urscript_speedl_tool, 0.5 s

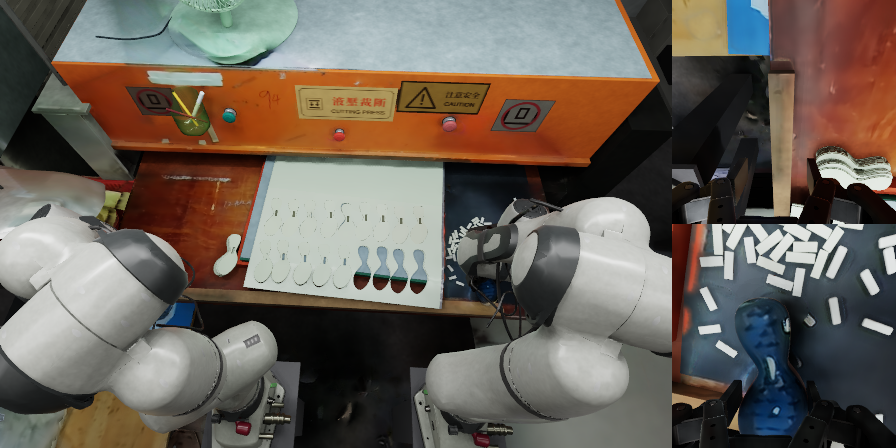R 413 1061 369, 3 99 -13, 98 0 19, 63. L -460 977 356, 34 94 -2, 4 0 100, 58. Camera 1107, -1 88 47, 100 1 0

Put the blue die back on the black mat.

speedl(in_tool([0.003, 0.000, 0.020, 0.00, 0.00, 0.00]), a=5) # right
rq_move(189) # right
speedl(in_tool([0.000, 0.000, 0.000, 0.00, 0.00, 0.00]), a=5) # left
rq_move(87) # left
